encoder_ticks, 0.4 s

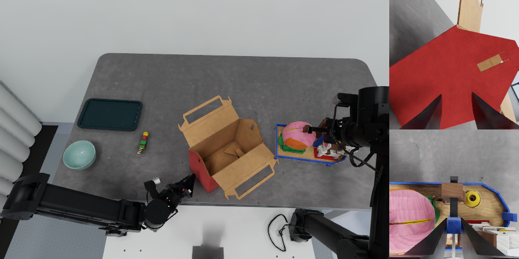R joints -4 62 97 -91 2 3, 202 -321 322, 53 -7 -85, -12 -99 0, 12. L joints -92 51 8 26 -54 -72, 134 61 140, 80 -57 -19, -17 -51 84, 28. Camera -137 34 872, 53 2 -85, 3 -100 -1
2008,2759,3153,1010,2068,2083,12,1004,2624,2142,2346,1434,1231,28

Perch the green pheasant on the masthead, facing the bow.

2278,2744,3154,980,2132,2182,0,1112,2501,2180,2073,1494,1333,34
